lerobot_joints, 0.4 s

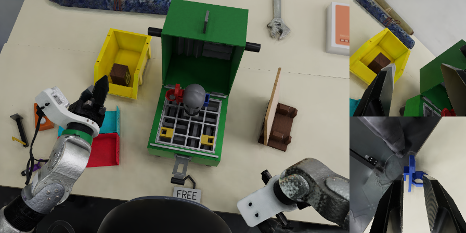R joints -101 -97 113 -33 18 0 59, 154 -176 67, -21 21 -96, 84 54 -6, 16. L joints -18 57 -12 -35 -97 -11 46, 348 187 194, 99 -2 -16, 10 -70 70, 47. Camera 81 -3 683, 40 4 -92, 11 -99 0
{"right_j1.pos": -101.2, "right_j2.pos": -97.1, "right_j3.pos": 113.0, "right_j4.pos": -33.0, "right_j5.pos": 18.2, "right_j6.pos": 0.4, "right_j7.pos": 59.3, "right_grip.pos": 20, "left_j1.pos": -18.0, "left_j2.pos": 56.8, "left_j3.pos": -12.3, "left_j4.pos": -34.9, "left_j5.pos": -96.9, "left_j6.pos": -11.0, "left_j7.pos": 46.4, "left_grip.pos": 58}

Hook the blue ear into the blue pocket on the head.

{"right_j1.pos": -100.8, "right_j2.pos": -97.0, "right_j3.pos": 113.4, "right_j4.pos": -33.2, "right_j5.pos": 18.4, "right_j6.pos": 0.8, "right_j7.pos": 58.9, "right_grip.pos": 19, "left_j1.pos": -18.0, "left_j2.pos": 56.8, "left_j3.pos": -12.3, "left_j4.pos": -34.9, "left_j5.pos": -96.9, "left_j6.pos": -11.0, "left_j7.pos": 46.4, "left_grip.pos": 58}
